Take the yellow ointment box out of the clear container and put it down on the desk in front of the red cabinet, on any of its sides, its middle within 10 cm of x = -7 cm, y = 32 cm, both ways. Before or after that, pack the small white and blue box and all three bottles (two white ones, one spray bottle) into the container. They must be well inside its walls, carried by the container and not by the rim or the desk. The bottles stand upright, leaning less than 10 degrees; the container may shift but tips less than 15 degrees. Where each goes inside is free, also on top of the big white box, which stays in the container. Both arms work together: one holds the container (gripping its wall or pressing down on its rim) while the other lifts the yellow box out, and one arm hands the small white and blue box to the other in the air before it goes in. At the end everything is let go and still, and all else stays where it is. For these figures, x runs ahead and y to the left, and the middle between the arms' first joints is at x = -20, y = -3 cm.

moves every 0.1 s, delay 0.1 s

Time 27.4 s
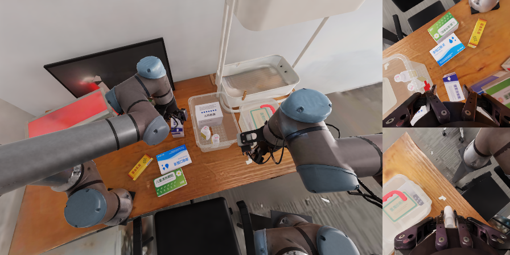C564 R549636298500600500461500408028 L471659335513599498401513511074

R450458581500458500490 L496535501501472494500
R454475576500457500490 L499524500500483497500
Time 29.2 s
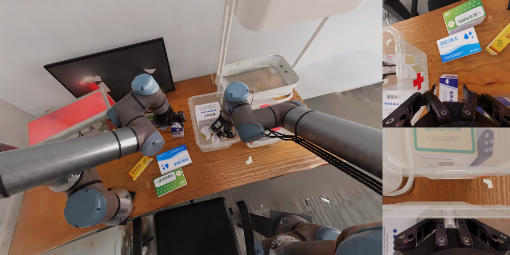C564 R531676329500600500516500401028 L470667335517599501402517493074

hold
hold
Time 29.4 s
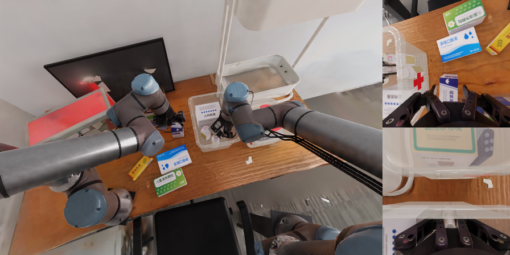C564 R531677329500600500516500401028 L470667335517599501402517493074

hold
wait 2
R500499500500500500518 L502513501
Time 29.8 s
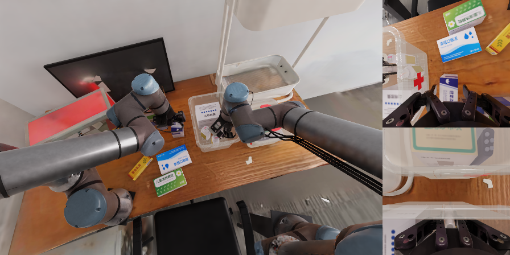C564 R531677329500600500516500401028 L470666335517599501402517493074

R500499500500500500518 L504527501
R500499500500500500518 L505534500
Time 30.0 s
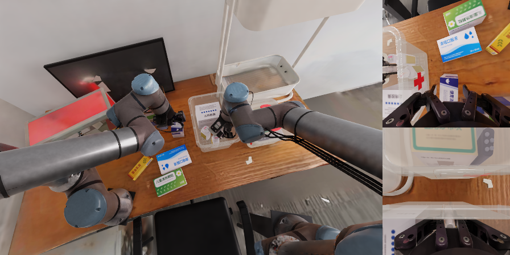C564 R531677329500600500516500401030 L471668335517598502402518493074

R500498500500500500518 L504537499
R500482500500500500515 L504533499
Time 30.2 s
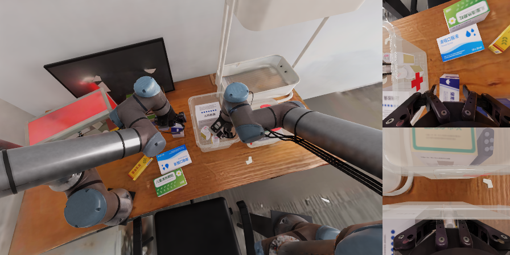C564 R531677329500600500516500401046 L471673336517598502402518493074

R499466501 L504530499
R497445502495510505500 L502521499499501501460
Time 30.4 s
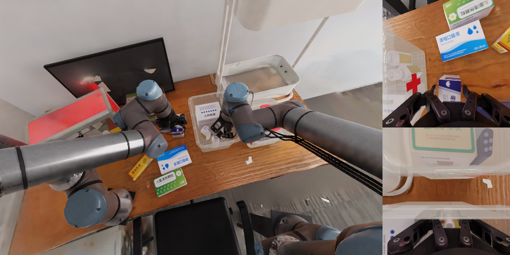C564 R531674329500600499516499401046 L472676336517598502402518493074

R495429502489520509500 L501514499499501501460
R491423503482532515500 L500507499499501501460
